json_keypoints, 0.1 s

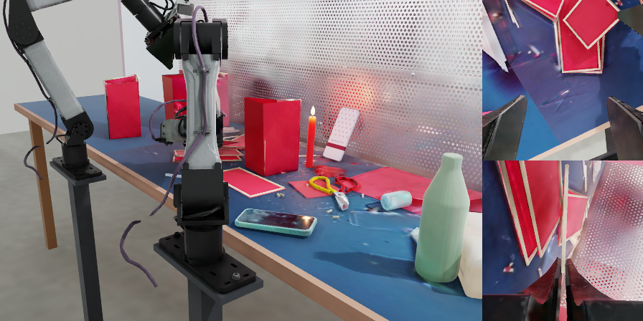R 321 125 75, 44 81 -40, 22 33 92, 4. L 266 247 285, 63 -22 -75, -54 -82 -21, 76. Camera -371 -888 399, 58 75 -30, 79 -61 0
{"right": {"points": [268.2, 28.3, 123.3, 318.0, 121.1, 64.6, 323.2, 129.0, 86.3]}, "left": {"points": [190.8, 273.7, 374.9, 240.3, 207.8, 275.3, 291.9, 286.5, 295.4]}}

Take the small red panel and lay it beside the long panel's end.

{"right": {"points": [251.0, 23.6, 181.6, 307.3, 121.6, 140.1, 310.1, 126.2, 159.5]}, "left": {"points": [184.6, 264.9, 376.1, 239.3, 197.4, 280.5, 295.3, 269.5, 309.7]}}
